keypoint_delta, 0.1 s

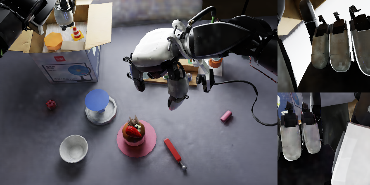R -4 563 297, -37 71 -60, 79 -10 -61, 65, tips 38 116 70, 42 26 76, 22 73 5, 37 71 -9, 48 71 -25. L -212 545 510, 53 85 0, 0 0 100, 24, tips 45 -96 69, 44 -46 72, 22 -72 11, 34 -72 -3, 47 -70 -18. Camera 712, -7 88 47, 100 8 0

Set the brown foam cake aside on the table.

R472533501501484478501487492t500500500i500500500 L500500500500500506500500494t500501500i500499500
